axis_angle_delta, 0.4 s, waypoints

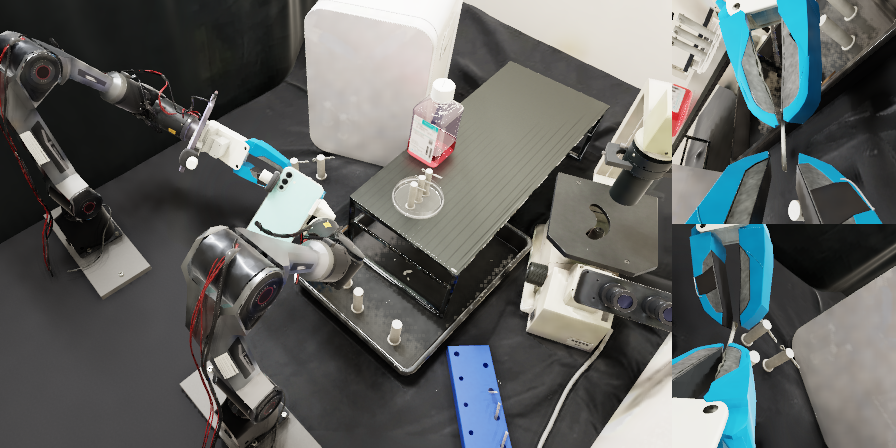R 331 -16 124, 44 81 -38, 75 -10 65, 2. L 334 30 126, 39 -84 -38, -60 8 -80, 16. Camera -108 -562 904, 44 44 -79, 71 -71 0

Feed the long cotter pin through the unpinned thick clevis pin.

right rotation: -0.24 0.97 0.04 0.1; gripper: 3.4
left position: -0.1 -0.1 0.0; gripper: 0.0
